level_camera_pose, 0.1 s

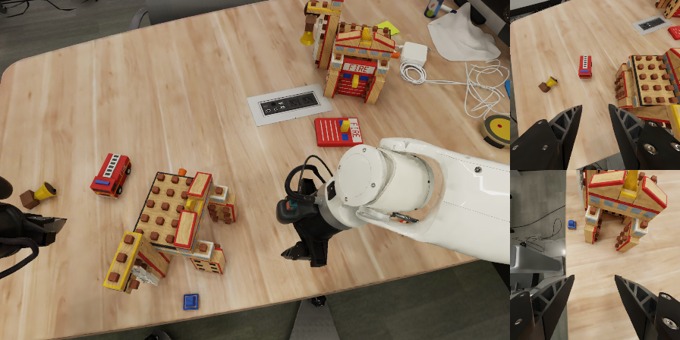R 62 574 199, -43 90 2, -7 -6 100, 61. L -361 520 206, 9 86 50, 98 0 -18, 42. Camera 744, 0 86 51, 100 0 0
R515643300457590502493494600061 L410630301509586550598500482042

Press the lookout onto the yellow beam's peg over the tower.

R530648304466594501488495599060 L410630302510586550598500482042
